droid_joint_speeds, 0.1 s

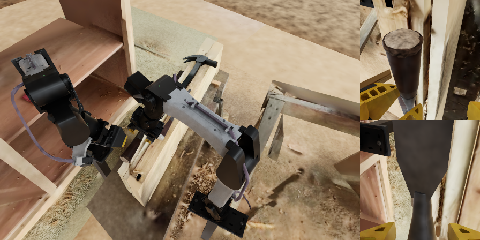R joints 76 87 93 -76 -12 75, 42 13 238, -13 36 -92, 4 -93 -37, 36. L joints -115 81 97 -93 -24 63, -41 52 284, 29 -37 -88, -5 91 -40, 70. Camera -253 -283 831, 55 28 -79, 46 -89 0

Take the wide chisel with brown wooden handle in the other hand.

[0.00, 0.00, -0.01, 0.01, 0.01, 0.02, 1.00, 0.14, 0.18, 0.04, 0.04, 0.16, 0.18, 0.25]
